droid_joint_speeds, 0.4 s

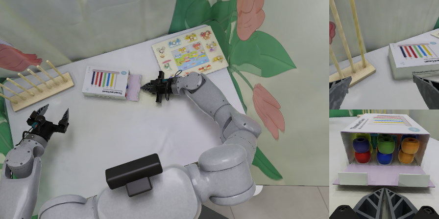R joints -70 -58 48 -57 25 -15 46, 445 -85 11, 37 84 -40, 91 -41 0, 0. L joints 119 -38 -95 -110 -40 13 -18, 415 257 147, 77 -45 -46, -50 -87 0, 78. Camera 25 -47 1195, 24 -8 -97, -31 -95 0

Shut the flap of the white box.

[0.02, 0.00, 0.00, -0.17, -0.01, 0.18, -0.07, 1.00, 0.00, 0.00, 0.00, 0.00, 0.00, 0.00, 0.00, 0.00]
